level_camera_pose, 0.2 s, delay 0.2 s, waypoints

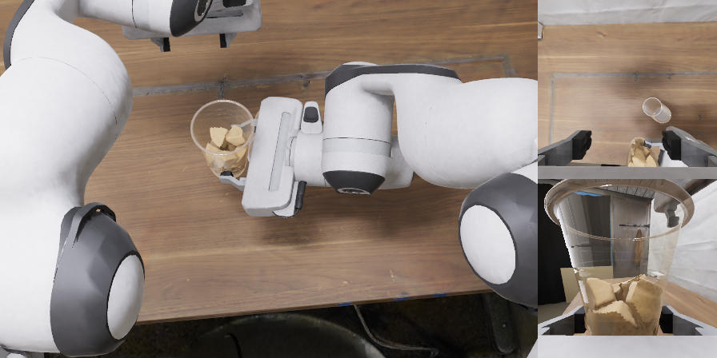R -59 955 498, -97 19 16, 16 0 99, 70. L -112 827 622, -3 100 0, 99 3 11, 76. Camera 1145, 0 90 43, 100 0 0
R485739375403519516516500599070 L472707405497600500599503511076

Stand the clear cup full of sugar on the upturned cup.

R495739388402518513513500599069 L470701407501600499600499502078
